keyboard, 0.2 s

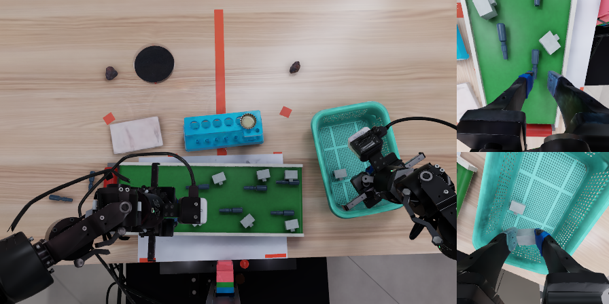R 265 784 85, -12 97 20, 83 -1 55, 23. L -94 794 17, 31 95 -2, -1 -1 -100, 18. Camera 856, 1 99 17, 100 -1 0

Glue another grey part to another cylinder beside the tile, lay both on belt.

R> a16 r7 w7 i5 j3 x11 L> a4 r27 w1
